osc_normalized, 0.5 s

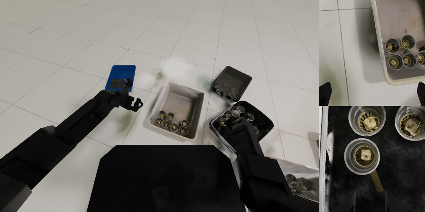R 453 -448 120, 34 -20 -92, -77 -62 -15, 33. L 525 167 304, 42 -39 -82, -49 -86 15, 98. Base. Camera 219 26 785, 50 0 -87, 0 -100 0

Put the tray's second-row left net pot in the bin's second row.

[0.018, -0.047, -0.085, 0.001, 0.004, -0.017, 0.31, 0.000, 0.000, 0.000, 0.000, 0.000, 0.000, -1.00, 0.000, 0.000, 0.000]
